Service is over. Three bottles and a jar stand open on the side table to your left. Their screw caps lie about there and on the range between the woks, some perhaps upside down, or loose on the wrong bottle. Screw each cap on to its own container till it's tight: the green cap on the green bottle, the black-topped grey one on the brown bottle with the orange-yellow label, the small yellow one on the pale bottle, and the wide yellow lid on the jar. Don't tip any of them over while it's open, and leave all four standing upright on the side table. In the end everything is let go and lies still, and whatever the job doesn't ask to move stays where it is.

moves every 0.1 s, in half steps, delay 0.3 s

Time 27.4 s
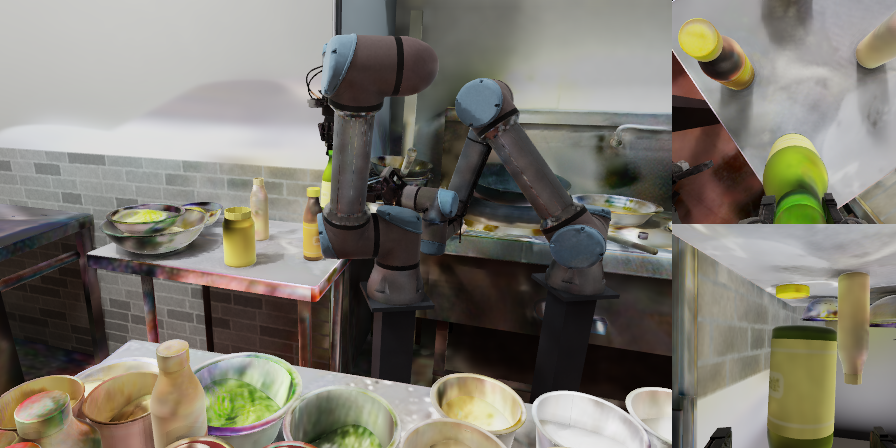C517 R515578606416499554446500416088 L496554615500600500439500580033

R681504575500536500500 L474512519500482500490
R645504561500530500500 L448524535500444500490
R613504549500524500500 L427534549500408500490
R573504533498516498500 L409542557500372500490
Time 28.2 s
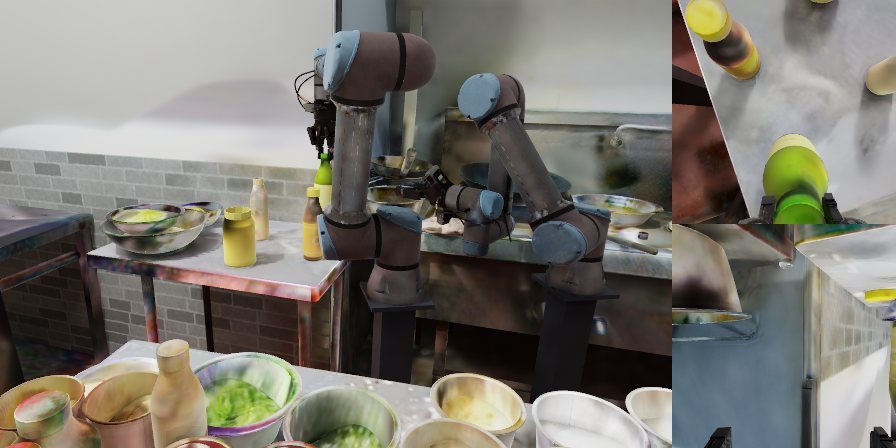C517 R554578617430499572428500430088 L489557620500600500416500554033

R505506503 L402566562500352500490
R504506503 L426574546500390500490
R502506502 L448582535500426500490
R500504502 L469576520502456500490
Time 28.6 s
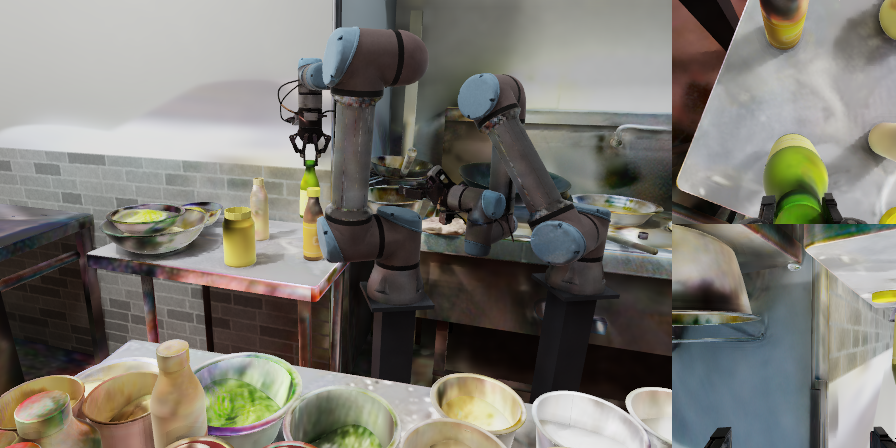C517 R556578618432499573427500432088 L476564627500600500401500487033

L484570511500478500490
L491556504500490500490
L495546503
L498532502
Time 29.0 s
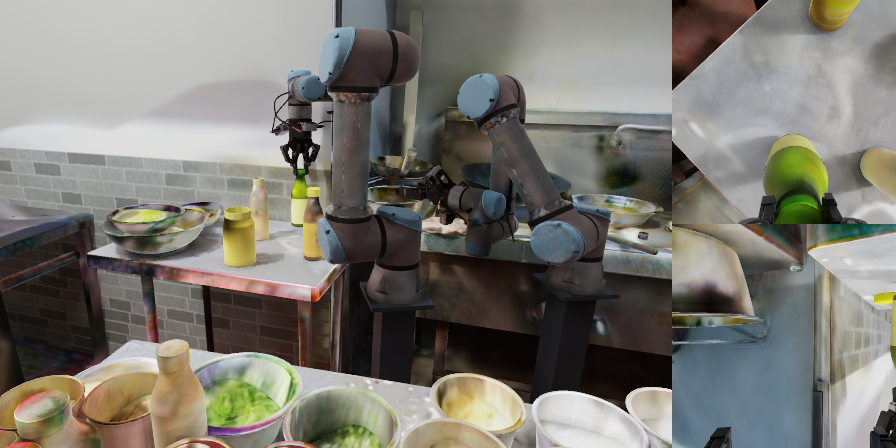C517 R556578618432500573427500432088 L469573632500600500412500452033

L498522502
L498512502500500500523
L498508500500500500523
L498494500500500500523
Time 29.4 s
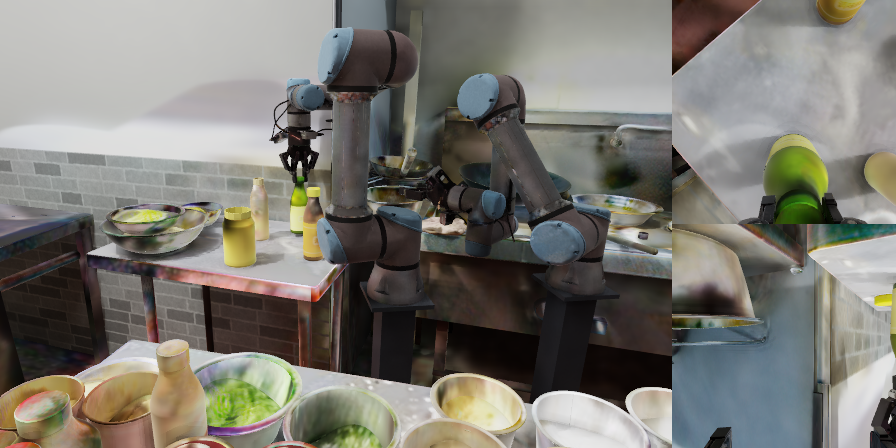C517 R556579619432500573427500432088 L468579632500600500414500449033

L500482500500500500523
L500460500500500500522
L500440502500500500506
L500438502
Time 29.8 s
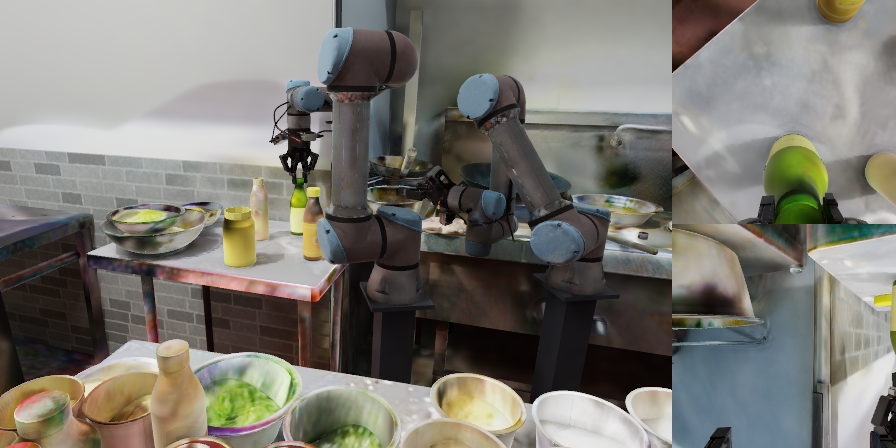C517 R556579619432500573427500432088 L468580632500600500414500449042

L500442502
L500458502
L500472500
L500484500
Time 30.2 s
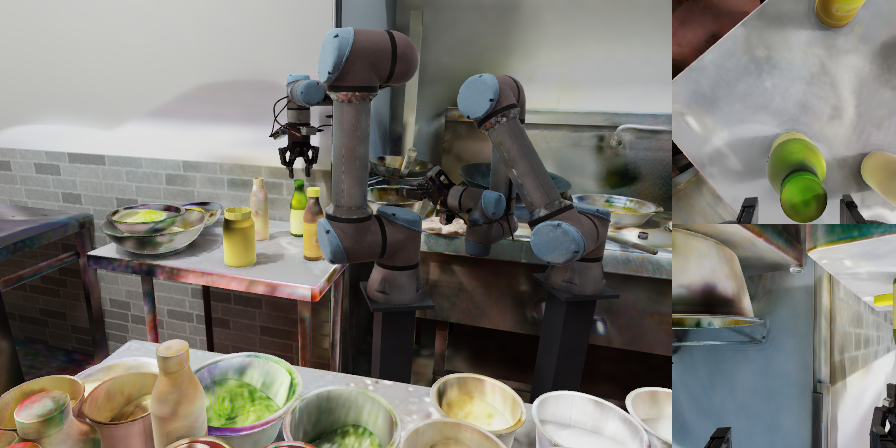C517 R556579619432500573427500432088 L468574632500600500414500449056

L500490500
L500494500
L500496502
L500496502
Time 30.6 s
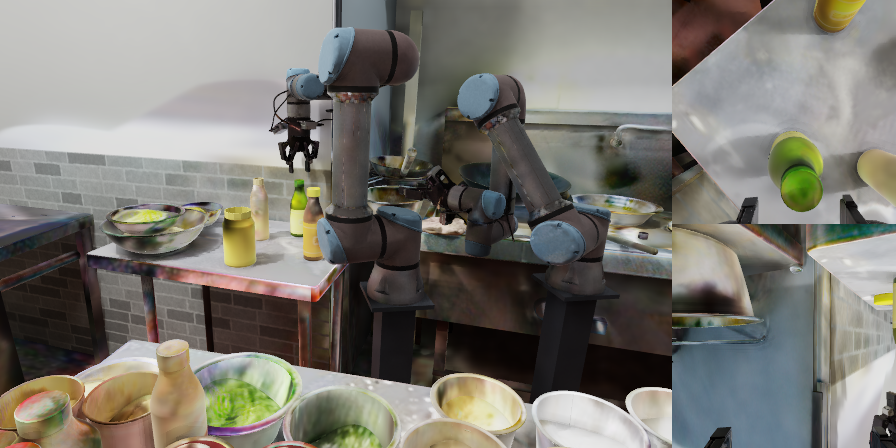C517 R556578618432500573427500432088 L468571632500600500414500449056

hold
hold
hold
hold
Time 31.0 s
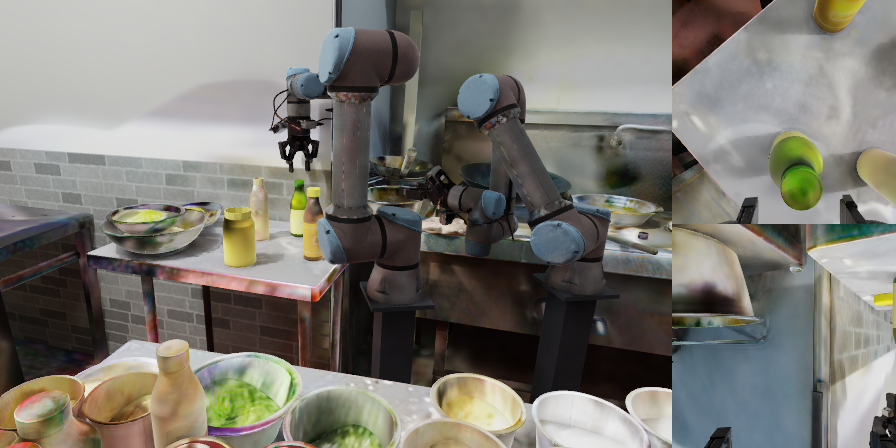C517 R556578618432500573427500432088 L468570632500600500414500449056

hold
L502490490500500500505
L503480482500500500505
L513466443500498500505
L522456409500498500505
L533456366500496500500
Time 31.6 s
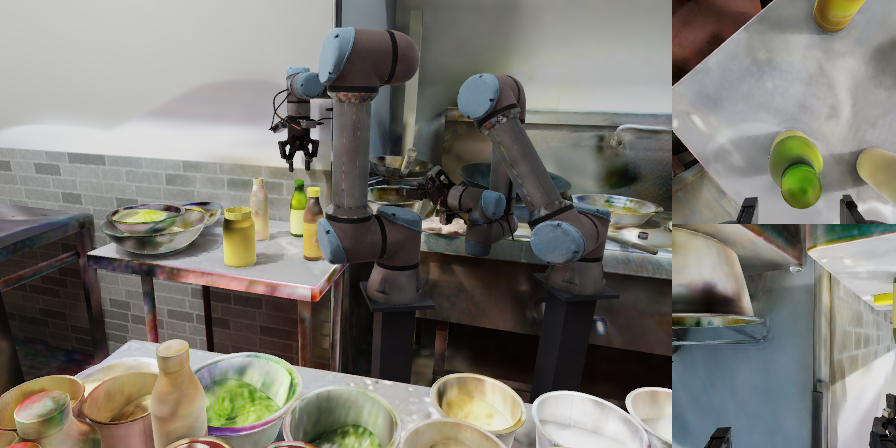C517 R556578618432500573427500432088 L468570632500600500414500449056

L539458332500494500500
L545464313500492500500
L547470301500492500500
L548480298500490500500
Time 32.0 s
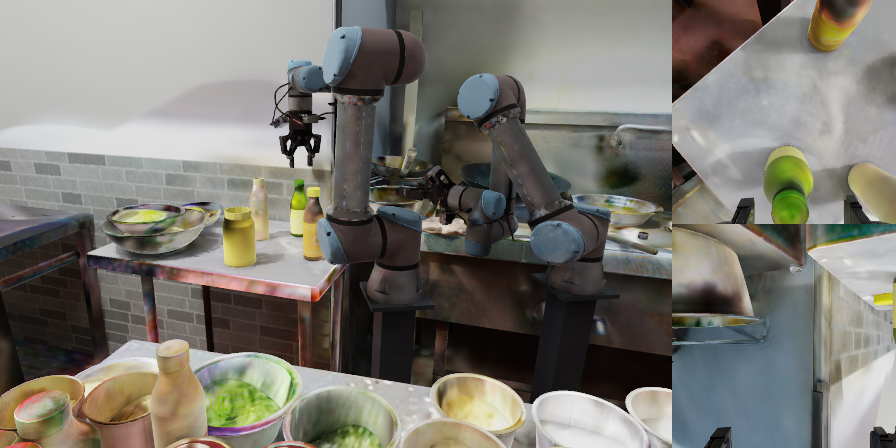C517 R556578618432500573427500432088 L470565623500600500414500448061

L549488296500490500500
L545504315498490500500
L541518335498490500500
L530530378498492500500
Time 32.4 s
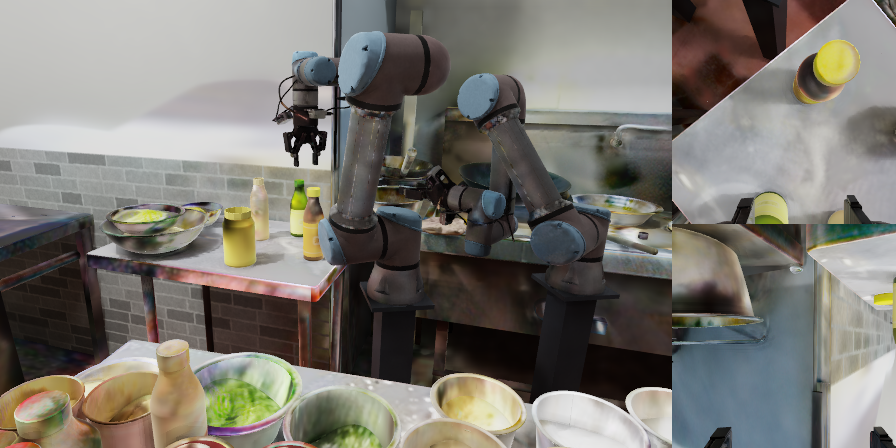C517 R556578618432500573427500432088 L476560600500600501416500446061

L521538416500494500500
L512532449
L505524473
L503514486
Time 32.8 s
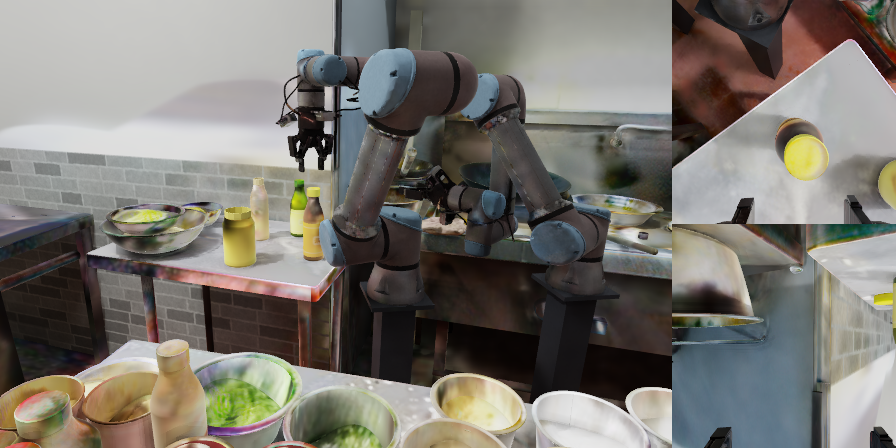C517 R556578618432500573427500432088 L481561580500600500418500442061

L502508492
L501506496
L500504498
hold
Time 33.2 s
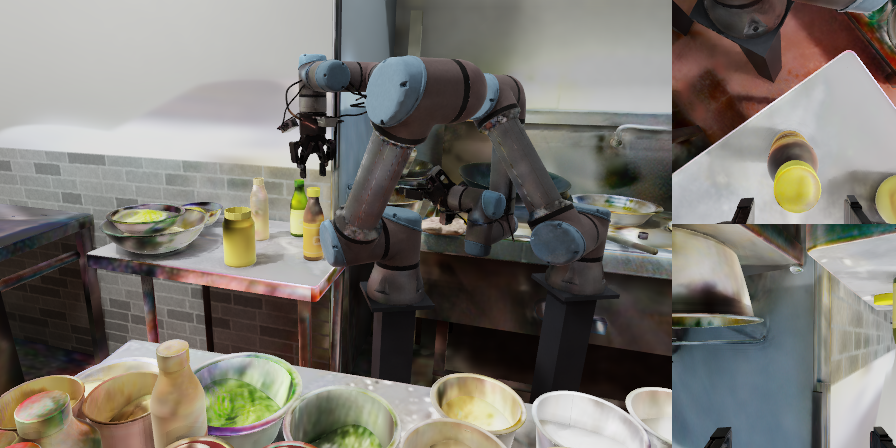C517 R556578618432500573427500432088 L482564576500600501419500441061

hold
hold
hold
hold
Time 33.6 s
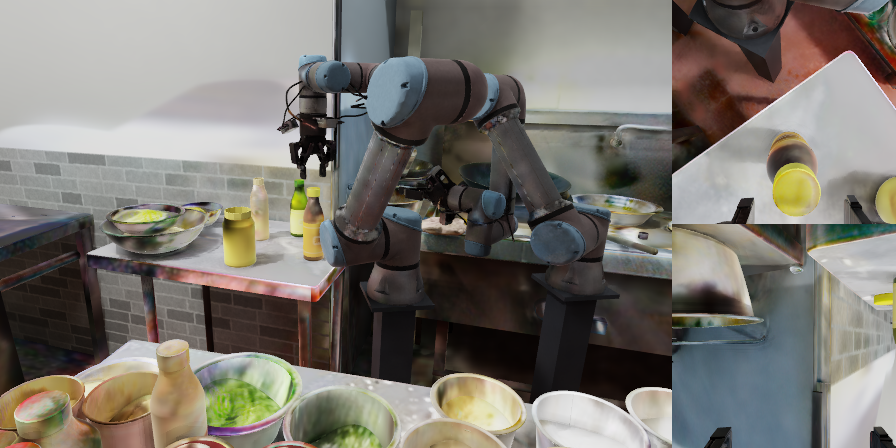C517 R556578618432500573427500432088 L482564575500600501419500441061

L502514498
L503528495
L503544495
L503556495
L503556496
L502552498
L502538498
L502524500
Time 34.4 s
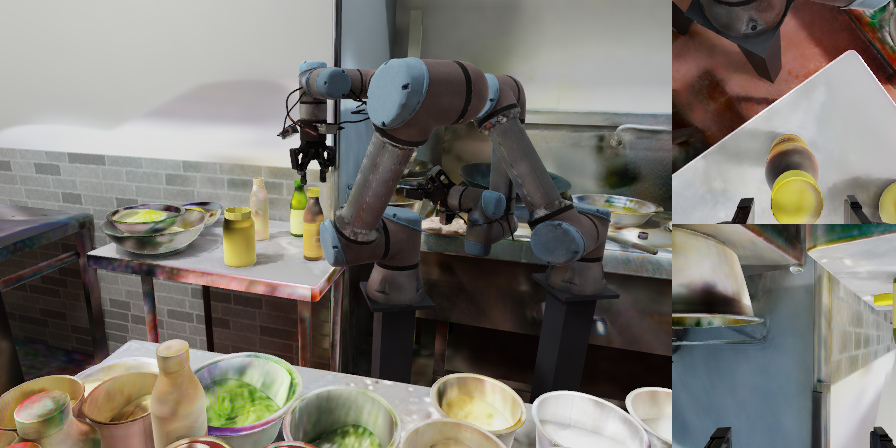C517 R556578618432500573427500432088 L482569574500600500419500441061

L500512500500500500460
L500506500500500500460
L500502500500500500460
hold
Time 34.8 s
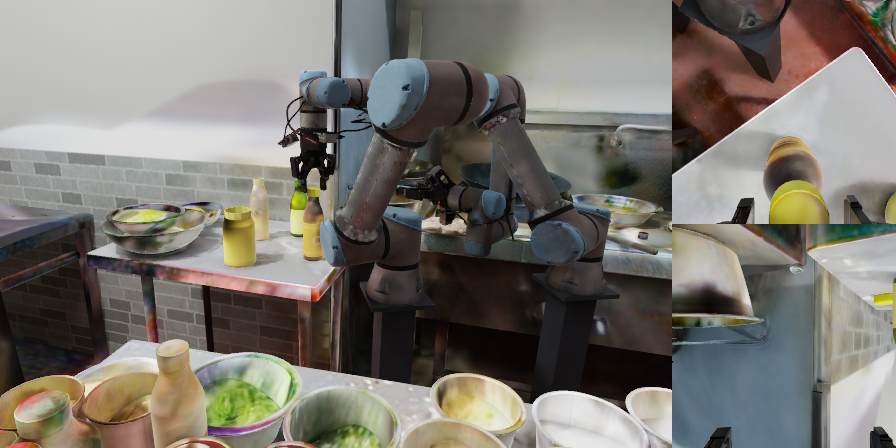C517 R556578618432500573427500432088 L482574574500600500419500441061

L500500500500500500460
L500500500500500500461
L500500500500500500461
L500500500500500500461
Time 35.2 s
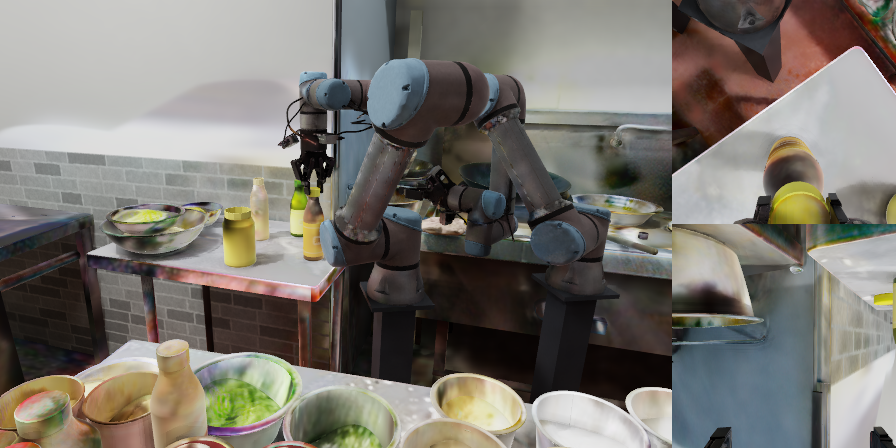C517 R556578618432500573427500432088 L482575574500600500419500441039

L500482500
L500466500
L493424507500498500490
L485386515
L465368534500492500490
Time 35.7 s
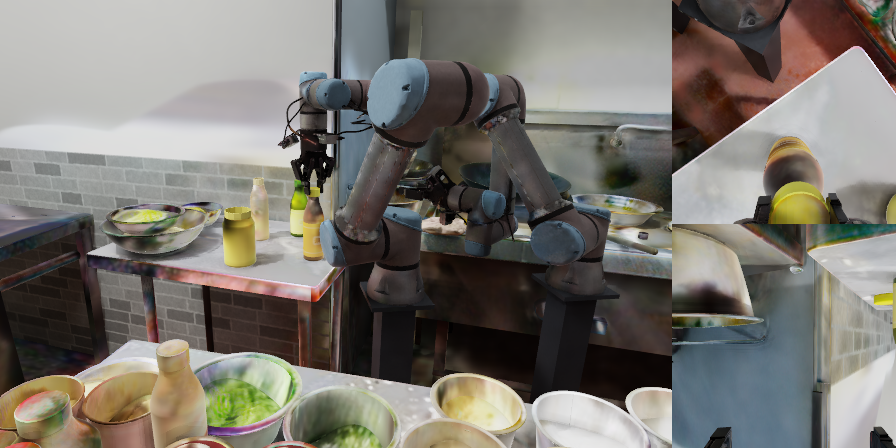C517 R556578618432500573427500432088 L482574574500600500419500441039

L448362549500490500490
L422382574500486500490
L400404592500482500490
L377442616500482500490
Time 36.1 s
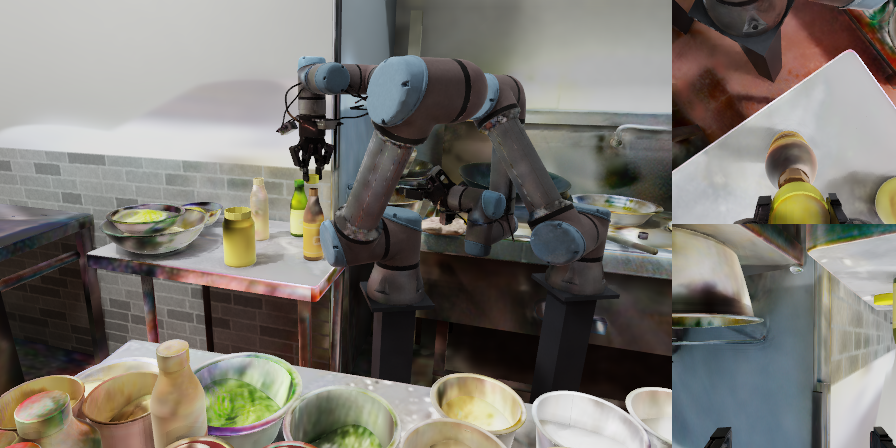C517 R556578618432500573427500432088 L481563576500600500420500440039

L360472631500480500490
L347504643500482500490
L340526650500484500490
L335542653500486500490
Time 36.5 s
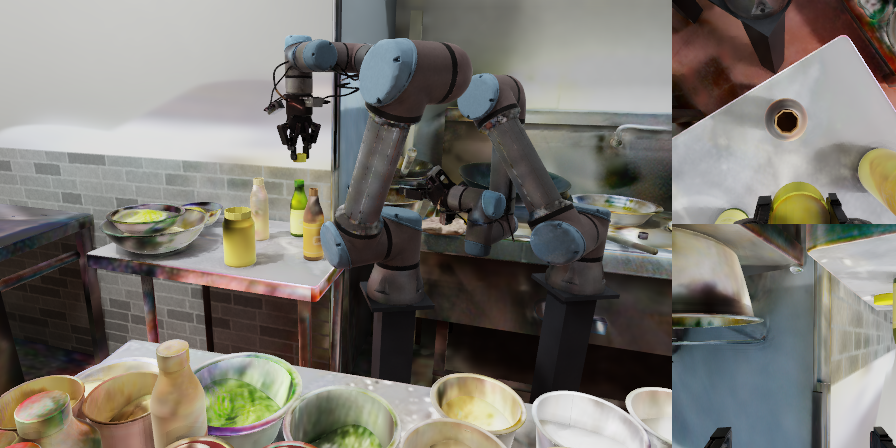C517 R556578618432500573427500432088 L470551586500600500424500435039

L335552655500486500490
L348558641500488500490
L360560629500490500490
L393556599500492500490
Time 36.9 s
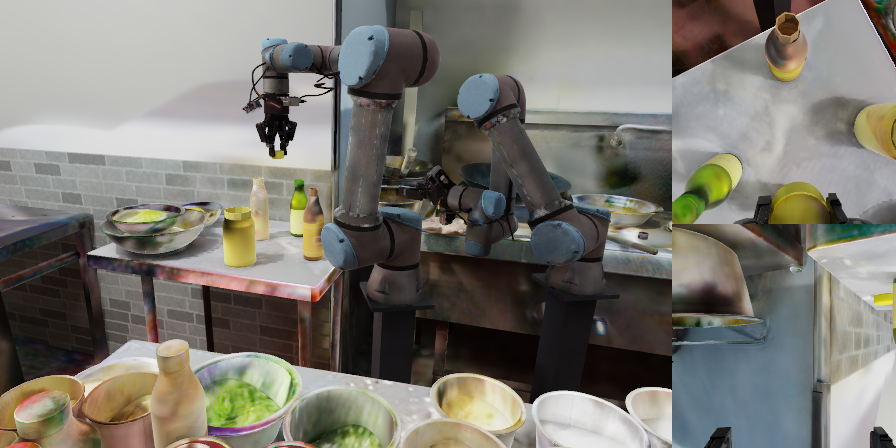C517 R556578618432500573427500432088 L451553604500600500429500430039

L421550572
L450534545
L470522527
L485512515
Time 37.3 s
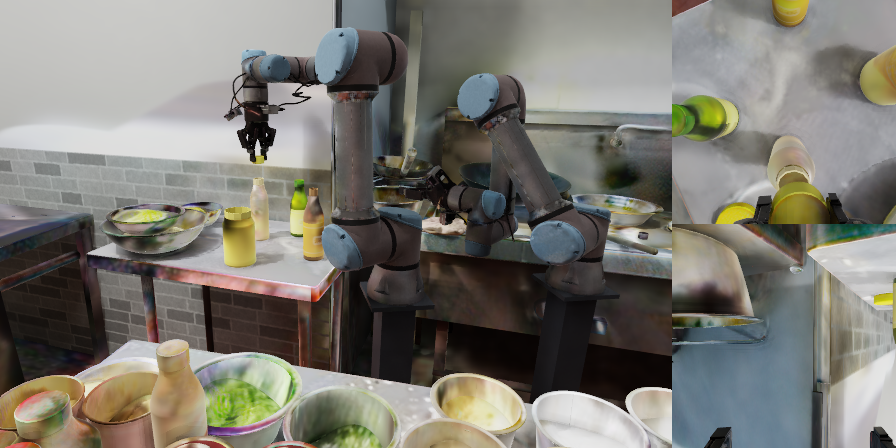C517 R556578618432500573427500432088 L433561621500600500432500427039

L492504509
L495502505
L495500503
hold
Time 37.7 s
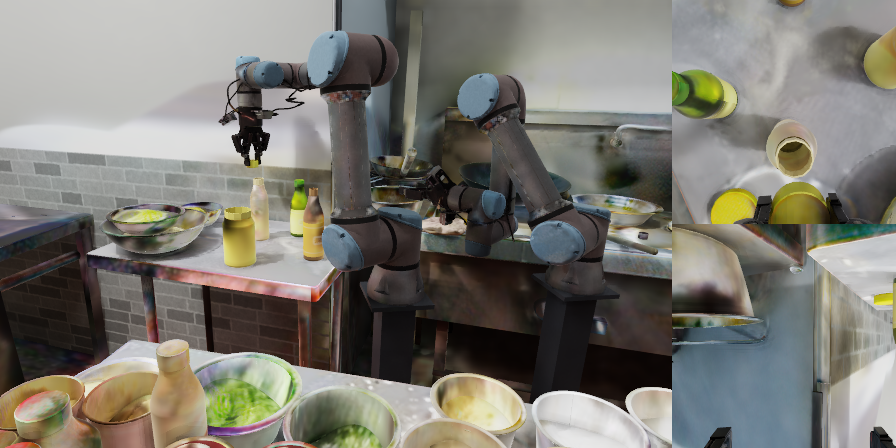C517 R556578618432500573427500432088 L430563624500600500433500426039

hold
hold
hold
hold
